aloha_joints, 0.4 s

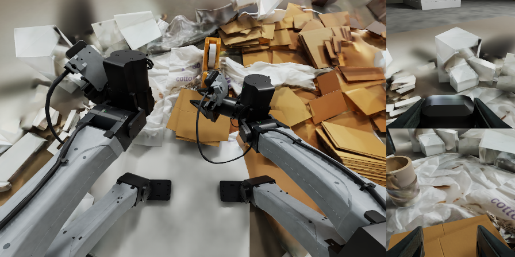R joints 12 72 28 20 -45 -16, 298 -1 169, 47 83 -29, 87 -50 -3, 45. L joints -15 62 41 -7 -74 -27, 288 277 272, 50 86 -13, 86 -50 0, 39. Camera 54 6 561, 32 1 -95, 2 -100 -1
[-0.269, 1.082, 0.724, -0.127, -1.283, -0.469, 0.40, 0.218, 1.259, 0.489, 0.340, -0.791, -0.286, 0.46]

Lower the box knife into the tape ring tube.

[-0.287, 1.054, 0.728, -0.119, -1.300, -0.436, 0.00, 0.218, 1.243, 0.481, 0.349, -0.809, -0.289, 0.46]
